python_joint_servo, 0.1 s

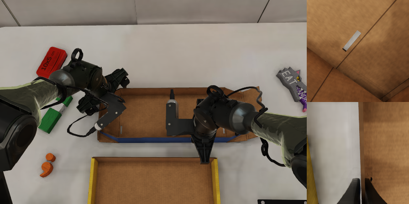R joints 40 105 -51 -4 38 -47, 236 -114 45, 3 2 -100, 100 0 3, 3. L joints -25 119 -68 -2 32 118, 367 137 28, 21 -10 -97, -61 76 -21, 96. Camera -9 -11 857, 40 2 -92, 0 -100 -2
right.servo_j([0.703, 1.828, -0.898, -0.073, 0.656, -0.821])
right.gripper.move(0.003)
left.servo_j([-0.433, 2.076, -1.185, -0.032, 0.556, 2.062])
left.gripper.move(0.096)

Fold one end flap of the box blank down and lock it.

right.servo_j([0.703, 1.854, -0.884, -0.067, 0.650, -0.814])
right.gripper.move(0.000)
left.servo_j([-0.443, 2.086, -1.219, -0.119, 0.579, 2.069])
